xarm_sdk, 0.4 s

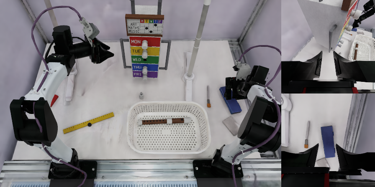R 338 -428 66, 62 3 -78, 8 -100 2, 64. L 433 145 282, 46 -87 -20, -89 -47 0, 38. Camera -175 0 944, 51 2 -86, 0 -100 -2
right.set_servo_cartesian([337.9, -428.3, 66.5, 178.7, -38.5, 5.3])
right.set_gripper_position(606)
left.set_servo_cartesian([433.0, 144.5, 282.3, 178.8, -78.6, -61.1])
left.set_gripper_position(362)

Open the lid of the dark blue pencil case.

right.set_servo_cartesian([333.7, -434.4, 54.0, 179.5, -37.6, 12.4])
right.set_gripper_position(609)
left.set_servo_cartesian([433.1, 144.6, 282.2, 178.9, -78.6, -61.1])
